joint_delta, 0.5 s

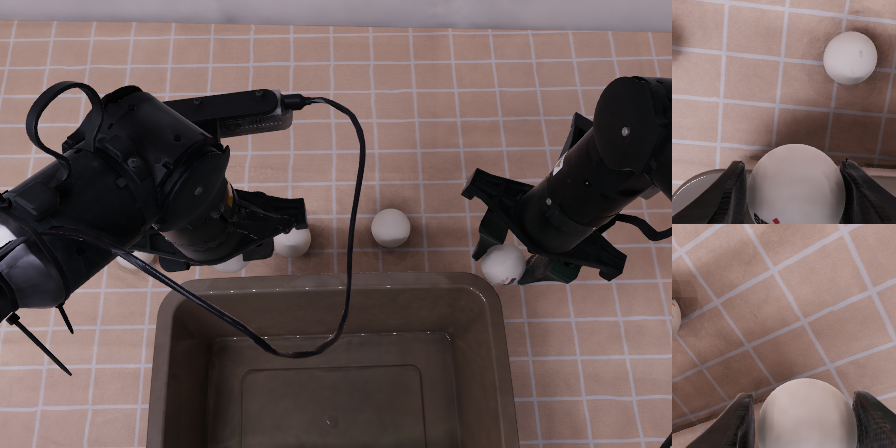R joints 16 105 -74 15 64 33, 328 -158 94, -7 24 -97, -44 -88 -19, 39. L joints -34 101 -79 2 63 -45, 315 91 138, 15 -4 -99, 15 -99 6, 39. Camera 91 -8 709, 40 1 -92, 3 -100 0

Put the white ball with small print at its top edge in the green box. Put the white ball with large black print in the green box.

R500500500500500500496 L378460613510439207495
